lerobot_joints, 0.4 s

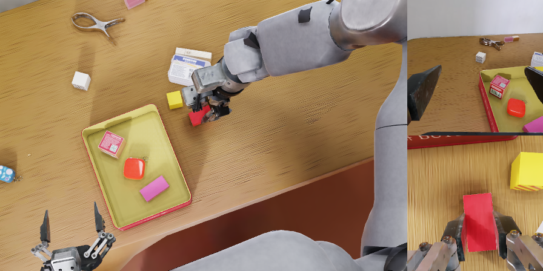R joints -145 -66 59 85 67 -5 -20, 435 -97 16, -2 33 -94, 100 5 0, 30. L joints 127 -74 -34 -135 -10 -9 2, 295 208 223, 95 -17 -26, -17 -99 1, 88. Camera 98 20 1299, 22 -8 -97, -34 -94 0
{"right_j1.pos": -145.3, "right_j2.pos": -65.8, "right_j3.pos": 59.2, "right_j4.pos": 85.2, "right_j5.pos": 67.3, "right_j6.pos": -4.9, "right_j7.pos": -20.2, "right_grip.pos": 33, "left_j1.pos": 126.8, "left_j2.pos": -73.8, "left_j3.pos": -34.2, "left_j4.pos": -134.7, "left_j5.pos": -9.8, "left_j6.pos": -8.9, "left_j7.pos": 1.8, "left_grip.pos": 100}

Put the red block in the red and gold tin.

{"right_j1.pos": -145.3, "right_j2.pos": -65.9, "right_j3.pos": 59.2, "right_j4.pos": 85.0, "right_j5.pos": 67.4, "right_j6.pos": -4.9, "right_j7.pos": -20.4, "right_grip.pos": 0, "left_j1.pos": 126.8, "left_j2.pos": -73.8, "left_j3.pos": -34.2, "left_j4.pos": -134.7, "left_j5.pos": -9.8, "left_j6.pos": -8.9, "left_j7.pos": 1.8, "left_grip.pos": 100}
